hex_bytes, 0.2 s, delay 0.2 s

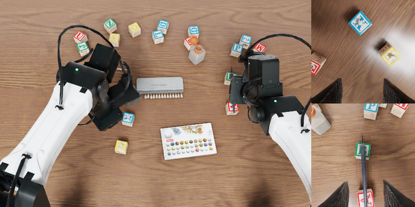R 252 778 355, 2 79 61, 100 0 -3, 36. L -105 774 255, 9 100 4, 57 -2 -82, 41. Camera 910, 2 93 35, 100 -2 0

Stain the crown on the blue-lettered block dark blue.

8028077F7800800800A077F47F67FA80080080094C
